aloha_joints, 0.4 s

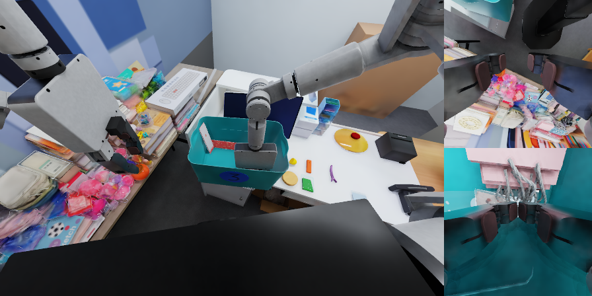R joints 19 93 -37 -84 118 65 87, 333 -208 38, -7 -13 -99, -28 -95 14, 17. L joints -22 78 -31 -97 -120 120 -9, 331 234 345, 0 1 -100, -100 5 0, 60. Torso joints 268. Base. Head -9 54. Camera 62 -10 745, 57 -8 -81, -14 -99 0
[-0.386, 1.364, -0.548, -1.700, -2.102, 2.098, -0.161, 0.59, 0.330, 1.622, -0.645, -1.472, 2.068, 1.129, 1.513, 0.17, 0.268, 0.000, 0.000, 0.000, -0.149, 0.950]

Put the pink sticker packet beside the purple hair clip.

[-0.386, 1.364, -0.548, -1.700, -2.102, 2.098, -0.161, 0.59, 0.322, 1.613, -0.675, -1.489, 2.067, 1.164, 1.479, 0.17, 0.268, 0.000, 0.000, 0.000, -0.148, 0.951]
